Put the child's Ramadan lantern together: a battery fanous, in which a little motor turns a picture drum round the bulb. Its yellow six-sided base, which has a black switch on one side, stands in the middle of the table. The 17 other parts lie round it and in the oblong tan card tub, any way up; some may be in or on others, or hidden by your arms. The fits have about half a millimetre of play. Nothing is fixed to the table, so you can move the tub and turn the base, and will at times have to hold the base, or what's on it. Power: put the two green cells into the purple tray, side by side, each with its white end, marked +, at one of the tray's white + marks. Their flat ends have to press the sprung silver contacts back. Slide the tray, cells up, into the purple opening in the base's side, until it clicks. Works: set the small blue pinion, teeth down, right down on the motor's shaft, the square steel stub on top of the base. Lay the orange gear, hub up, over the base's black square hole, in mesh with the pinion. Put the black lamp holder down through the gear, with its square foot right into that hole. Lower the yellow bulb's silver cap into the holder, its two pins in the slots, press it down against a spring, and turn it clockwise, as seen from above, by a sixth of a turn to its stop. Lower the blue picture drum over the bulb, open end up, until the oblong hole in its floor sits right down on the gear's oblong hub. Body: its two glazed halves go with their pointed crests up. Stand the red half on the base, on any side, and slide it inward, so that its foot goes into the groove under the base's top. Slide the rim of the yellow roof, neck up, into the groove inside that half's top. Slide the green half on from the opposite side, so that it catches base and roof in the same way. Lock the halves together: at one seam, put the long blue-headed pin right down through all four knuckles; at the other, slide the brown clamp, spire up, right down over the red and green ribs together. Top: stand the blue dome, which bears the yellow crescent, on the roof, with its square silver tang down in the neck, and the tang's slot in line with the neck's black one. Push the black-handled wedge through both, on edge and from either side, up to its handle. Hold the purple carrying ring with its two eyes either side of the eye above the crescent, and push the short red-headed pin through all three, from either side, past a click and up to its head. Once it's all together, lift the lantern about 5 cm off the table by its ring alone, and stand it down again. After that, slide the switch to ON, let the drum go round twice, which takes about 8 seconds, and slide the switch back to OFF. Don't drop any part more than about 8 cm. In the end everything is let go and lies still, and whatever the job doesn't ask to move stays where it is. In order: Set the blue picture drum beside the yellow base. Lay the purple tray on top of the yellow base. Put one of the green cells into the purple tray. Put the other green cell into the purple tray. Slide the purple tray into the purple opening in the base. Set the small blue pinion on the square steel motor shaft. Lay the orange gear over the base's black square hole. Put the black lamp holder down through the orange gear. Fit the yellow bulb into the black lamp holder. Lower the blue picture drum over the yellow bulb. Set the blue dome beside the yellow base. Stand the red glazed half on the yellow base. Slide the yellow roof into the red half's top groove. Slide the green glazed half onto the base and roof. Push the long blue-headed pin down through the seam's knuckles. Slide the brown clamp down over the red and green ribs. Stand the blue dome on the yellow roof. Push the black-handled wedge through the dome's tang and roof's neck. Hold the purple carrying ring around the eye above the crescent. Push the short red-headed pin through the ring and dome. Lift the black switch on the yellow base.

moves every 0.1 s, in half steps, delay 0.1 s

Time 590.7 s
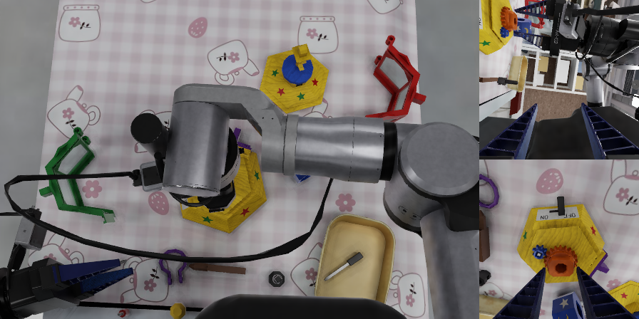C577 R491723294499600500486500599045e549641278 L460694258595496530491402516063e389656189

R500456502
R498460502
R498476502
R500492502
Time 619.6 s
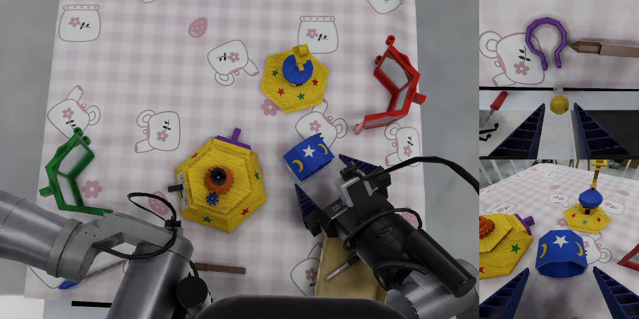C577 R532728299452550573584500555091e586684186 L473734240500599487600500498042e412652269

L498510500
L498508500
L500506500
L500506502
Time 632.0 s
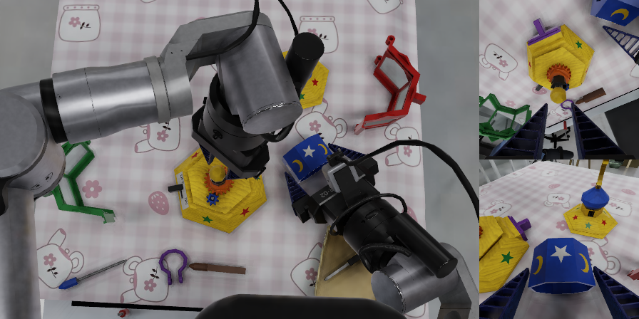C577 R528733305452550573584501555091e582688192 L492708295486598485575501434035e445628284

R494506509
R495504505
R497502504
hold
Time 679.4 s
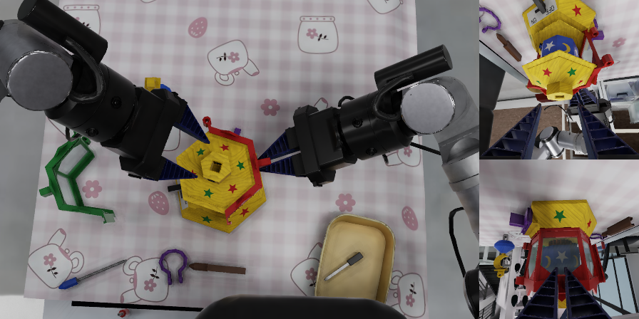C577 R506715297425564486518500402011e588674249 L484695295557579480532501595052e397638262

L437500490502484502500
L445500491502486502500
L445502489499486504494
L437500490499482504494
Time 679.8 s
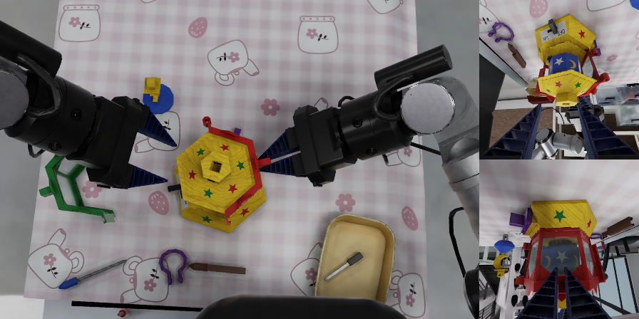C577 R506715297425564486518500402011e588674249 L473695294558580486522501598051e389633253

L431502489499480504500
L431502487499478504493
L431502489499478504494
L431502489499478506500
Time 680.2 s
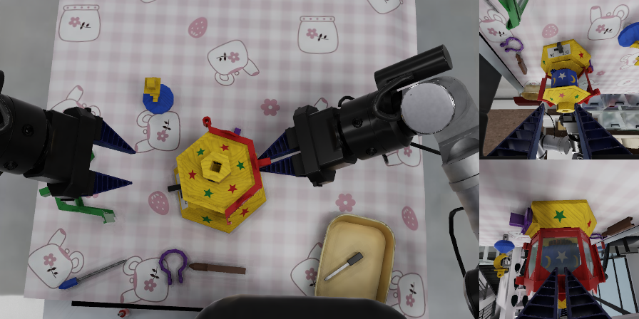C577 R506715297425564486518500402011e588674249 L460695292557582494508501600044e383626243

L431502489499476506493
L431502487501476504493
L431504487499478506500
L432514485497478506495
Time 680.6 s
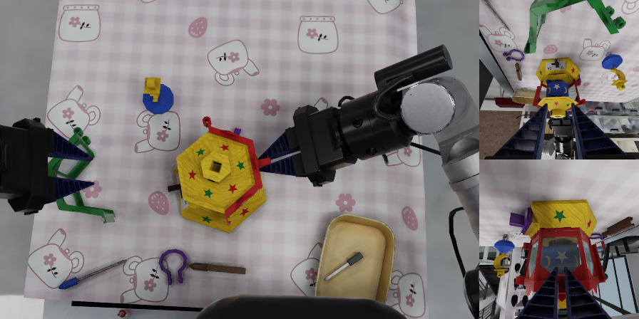C577 R506715297425564486518500402011e588674249 L444695291554584506489501599035e381611231

L433522487499478504500
L441524487497482506500
L449538488497486504500
L453552492500488502500
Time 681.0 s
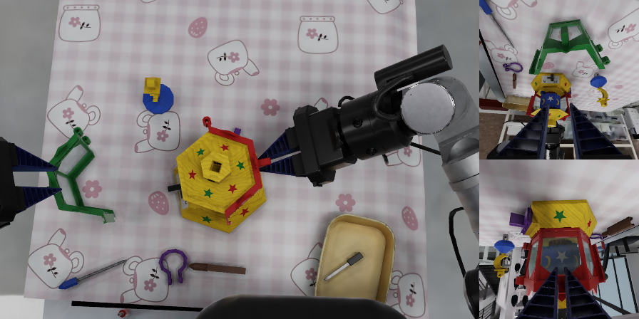C577 R506715297425564486518500402011e588674249 L431699289551585513475500597030e383603226

L455554491497490504500
L467546493500492502500
L472540496500494502500
L479534495498494502500
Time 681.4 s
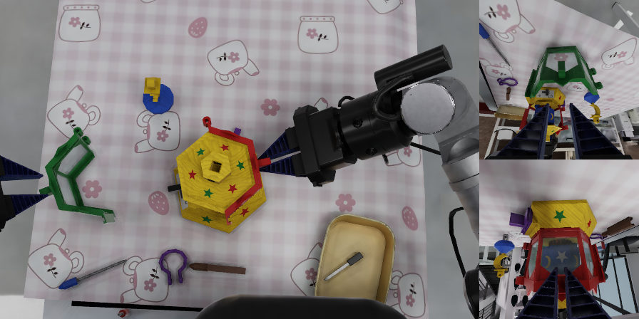C577 R506715297425564486518500402011e588674249 L424707288548586516470499595030e382605227

L482528497
L486524496
L488518496500496500500
L490514496
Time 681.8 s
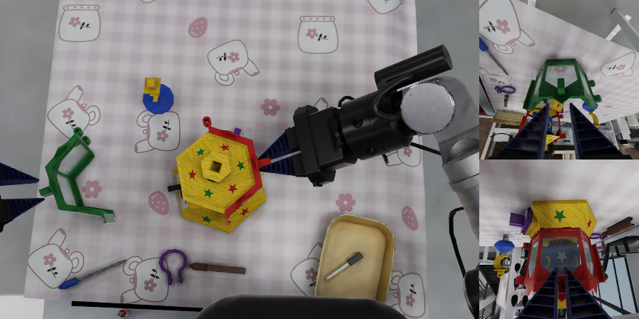C577 R506715297425564486518500402011e588674249 L420713288548586517467500594030e381609227

L492512497
L494510499
L492510497
L493512495
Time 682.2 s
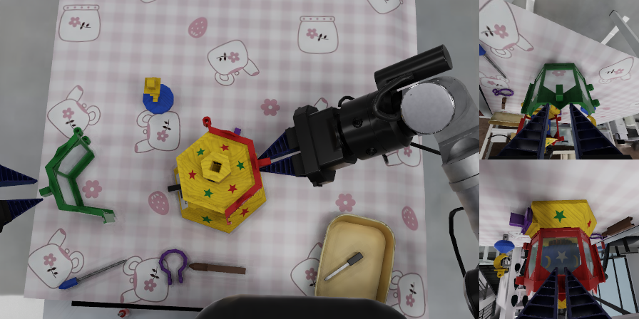C577 R506715297425564486518500402011e588674249 L419715288547586518466500594030e380610227

L494512497498498500500
L496508497
L497504495
L499504496
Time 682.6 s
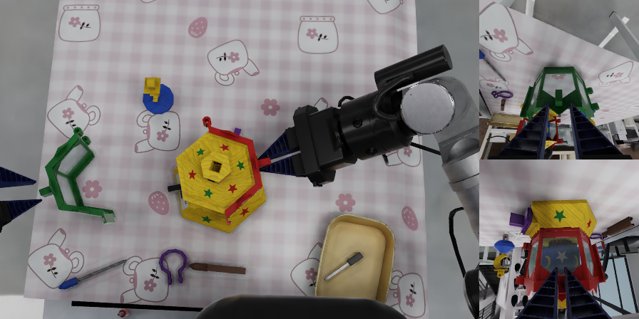C577 R506715297425564486518500402011e588674249 L418717287547586518465500594030e380611228

L498502498
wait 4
L504510499
L508518501
L514522504
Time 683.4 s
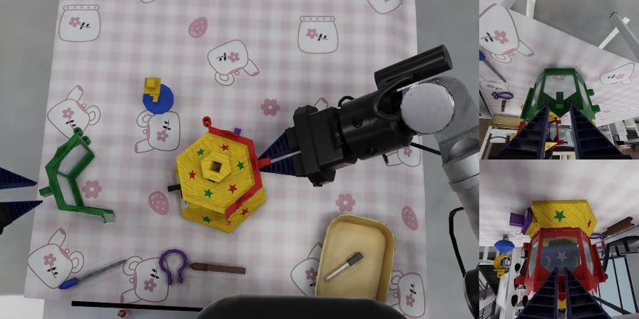C577 R506715297425564486518500402011e588674249 L418718287547586517465501594030e380612228

L513522508
L511520506
L507514505
L507512505
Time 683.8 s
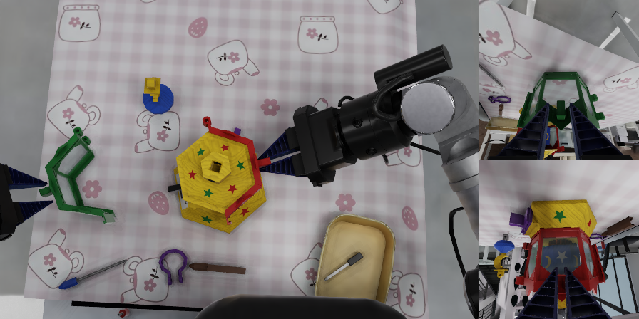C577 R506715297425564486518500402011e588674249 L421723288547586517465501594030e379616229

L505510505
L506508503
L503508505
L505508505
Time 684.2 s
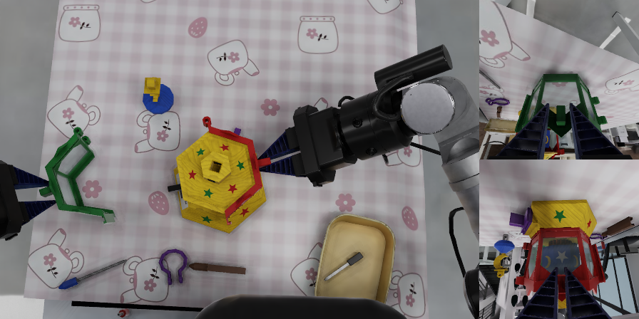C577 R506715297425564486518500402011e588674249 L422725288547586517465501594030e379618230

L503506505
L504504503
L502506502
L502504502
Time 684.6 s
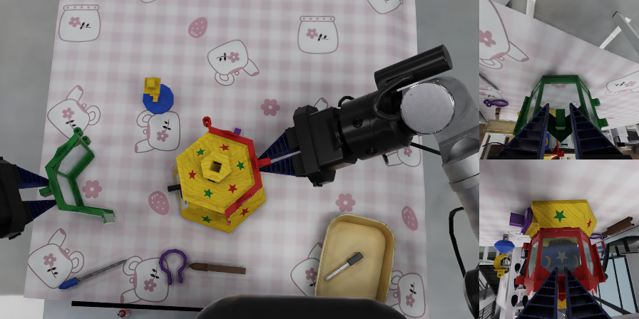C577 R506715297425564486518500402011e588674249 L422726289547586517465501594030e379620230

hold
L500498502502498500469
L500500502502498500469
L502500498500500500484
